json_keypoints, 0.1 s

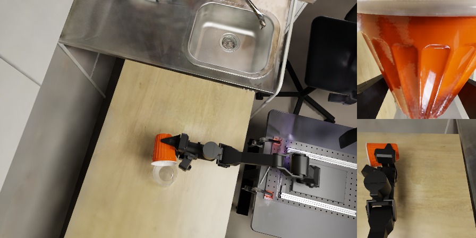R 644 27 179, 100 2 -4, 4 -11 99, 77. Camera 560 159 1186, 5 -23 -97, -97 -23 0
{"arm": {"points": [523.6, 24.6, 183.6, 641.7, 32.2, 131.2, 645.3, 21.4, 227.2]}}

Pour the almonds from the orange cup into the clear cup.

{"arm": {"points": [521.5, 34.5, 186.5, 641.3, 33.5, 138.2, 641.8, 36.3, 233.5]}}
